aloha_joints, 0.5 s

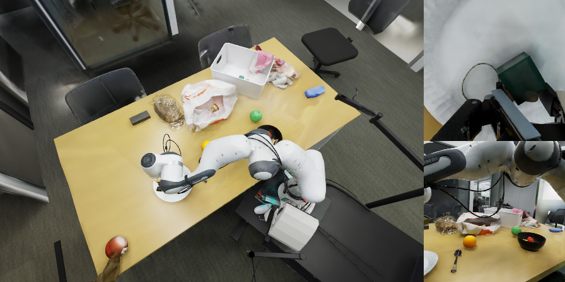R joints 29 43 12 -76 -11 117 13, 582 442 20, -3 -1 -100, -48 88 0, 48. Camera 175 538 1194, 28 -35 -89, -78 -63 0
[0.498, 0.759, 0.209, -1.319, -0.185, 2.033, 0.233, 0.54]

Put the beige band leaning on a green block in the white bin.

[0.496, 0.731, 0.201, -1.378, -0.183, 2.096, 0.235, 0.06]
